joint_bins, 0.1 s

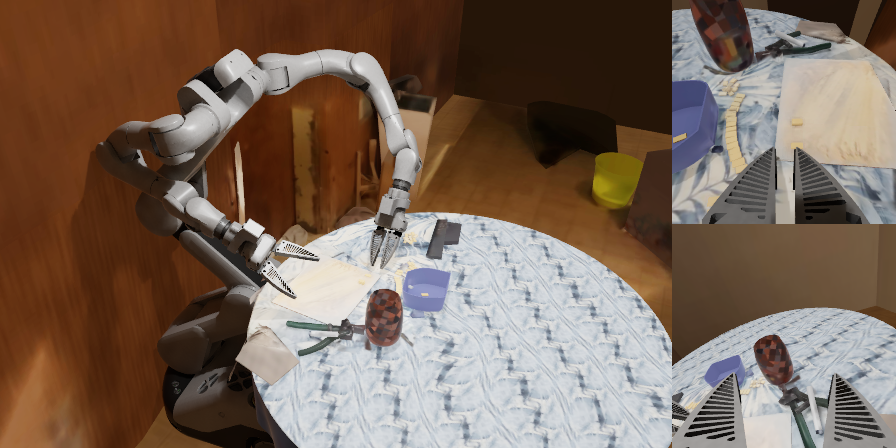R joints -126 17 9 -164 16 -23 12, 335 -264 189, 92 -1 -38, -13 -95 -29, 119. L joints -46 46 137 -91 -56 -7 -38, 451 43 40, -8 -64 -76, -99 12 0, 23. Camera 855 -1468 1255, -28 78 -56, 94 34 0

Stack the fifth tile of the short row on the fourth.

128 128 128 128 128 128 128 252 134 123 124 147 126 121 118 49
